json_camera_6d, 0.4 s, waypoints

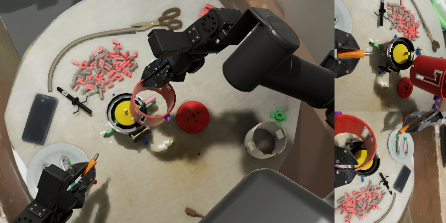R -47 -75 822, -61 38 70, -35 -92 19, 6. L -192 140 840, 31 -38 87, 87 47 -10, 16. Camera 1005, 0 -22 -98
{"right": {"position": [-0.047, -0.075, 0.822], "rotation": [-0.710, 0.126, -0.693, -0.350, -0.917, 0.192], "gripper": 0.006}, "left": {"position": [-0.192, 0.140, 0.840], "rotation": [0.373, -0.793, -0.481, 0.875, 0.473, -0.102], "gripper": 0.016}}

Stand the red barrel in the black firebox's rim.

{"right": {"position": [-0.122, -0.051, 0.810], "rotation": [-0.623, 0.414, -0.664, -0.647, -0.750, 0.139], "gripper": 0.000}, "left": {"position": [-0.192, 0.140, 0.841], "rotation": [0.373, -0.793, -0.482, 0.875, 0.474, -0.103], "gripper": 0.000}}
